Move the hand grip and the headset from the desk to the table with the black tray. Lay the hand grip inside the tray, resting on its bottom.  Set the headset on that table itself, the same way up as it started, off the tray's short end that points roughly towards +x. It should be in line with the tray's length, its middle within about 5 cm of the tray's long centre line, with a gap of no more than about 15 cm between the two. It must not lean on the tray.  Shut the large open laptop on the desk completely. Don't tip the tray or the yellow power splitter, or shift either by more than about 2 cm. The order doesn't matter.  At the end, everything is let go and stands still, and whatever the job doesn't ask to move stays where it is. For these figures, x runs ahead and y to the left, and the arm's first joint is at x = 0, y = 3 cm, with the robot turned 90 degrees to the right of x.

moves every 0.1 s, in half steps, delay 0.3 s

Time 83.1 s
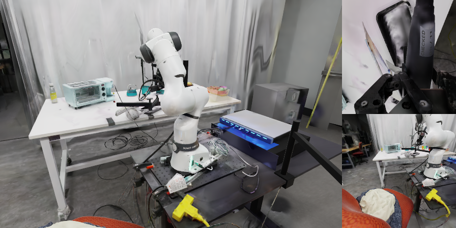C521 R474595640474595518557530424046e488509510

R497494497
R497496495
R499498496
R500498494
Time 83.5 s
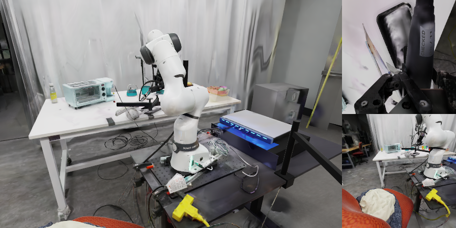C521 R474596641474595519558530424046e488510512

R500498494
R500498494
R500498494
R500498494
R500498494
R500498494
R500498494
R500498494
R500500494
R499500496
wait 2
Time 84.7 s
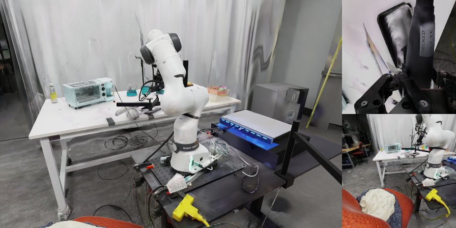C521 R474595641474595519558531424046e488510512

hold
hold
R503500503
R494516513500500500490
